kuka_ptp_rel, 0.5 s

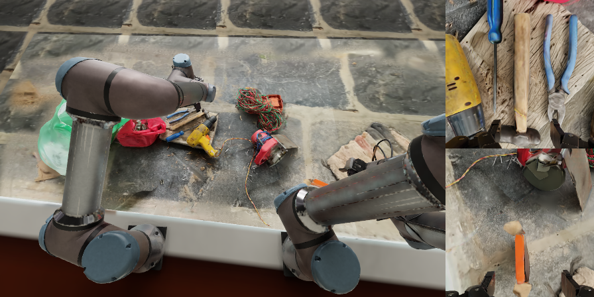R joints 25 -76 145 -152 -82 48, 283 -492 249, 6 16 -98, 92 -39 0, 80. L joints 74 -31 78 -133 -95 43, 708 185 131, -11 -7 -99, 84 52 -13, 63. Camera 91 -6 1067, 36 2 -93, 4 -100 -1

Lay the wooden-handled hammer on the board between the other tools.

R: GRIP(79.7)
L: PTP_REL {A1 -0.61, A2 -5.97, A3 1.68, A4 1.68, A5 2.95, A6 -0.75}
L: GRIP(79.7)
